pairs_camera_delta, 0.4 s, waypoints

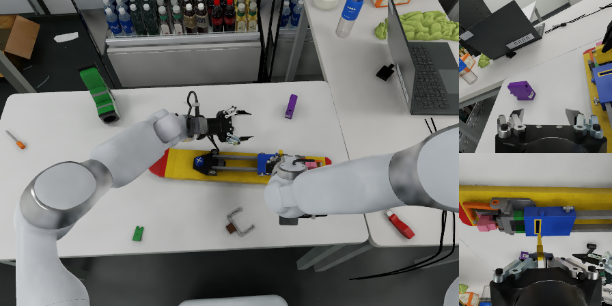R 147 6 881, 8 -31 95, -100 -3 8, 9. L 65 -86 959, 81 -8 58, 10 99 -1, 68. Camera 896, 0 -47 -88

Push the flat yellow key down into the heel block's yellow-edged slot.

R: position x=+0 y=+7 z=+9 rotation rx=-0.4 ry=-0.2 rz=+0.3 grip=-9 | L: position x=+0 y=+0 z=+0 rotation rx=+0.0 ry=+0.0 rz=-0.1 grip=-1
